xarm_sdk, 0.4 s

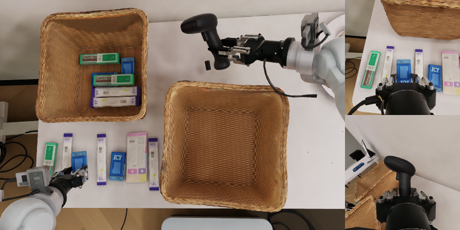R 721 10 181, 29 87 -40, 71 -48 -52, 35. L 408 414 52, 33 5 -94, 11 -99 -1, 43. Camera 433 45 905, 15 10 -98, 0 -99 -10
right.set_servo_cartesian([720.6, 9.6, 180.6, -128.0, -49.0, 11.9])
right.set_gripper_position(334)
left.set_servo_cartesian([408.2, 413.8, 52.0, -179.3, -19.7, 6.1])
left.set_gripper_position(410)

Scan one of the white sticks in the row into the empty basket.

right.set_servo_cartesian([720.5, 9.5, 180.4, -127.9, -49.0, 11.9])
right.set_gripper_position(0)
left.set_servo_cartesian([445.0, 377.9, 159.7, -186.4, -23.1, 8.3])
left.set_gripper_position(367)
